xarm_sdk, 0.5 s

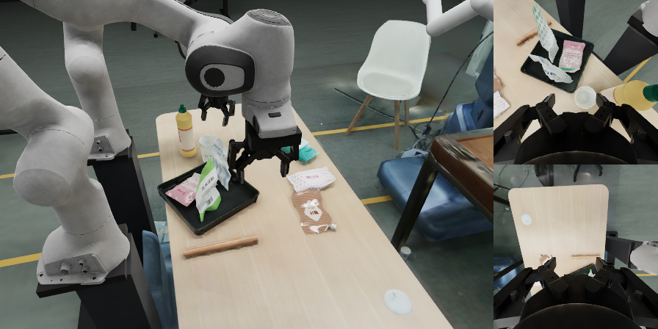R 403 -351 418, 0 0 -100, -100 2 0, 85. L 388 245 192, -29 -35 -89, -75 66 -1, 85. Camera 232 -887 909, 19 75 -63, 97 -25 0
right.set_servo_cartesian([402.9, -350.6, 418.0, 179.9, 0.0, -91.4])
right.set_gripper_position(850)
left.set_servo_cartesian([388.2, 245.2, 192.3, -179.4, -27.3, -131.3])
left.set_gripper_position(849)

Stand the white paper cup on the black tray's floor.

right.set_servo_cartesian([403.0, -350.8, 417.9, 179.8, 0.0, -91.4])
left.set_servo_cartesian([410.3, 312.6, 126.8, -179.8, -39.6, -135.4])
left.set_gripper_position(847)
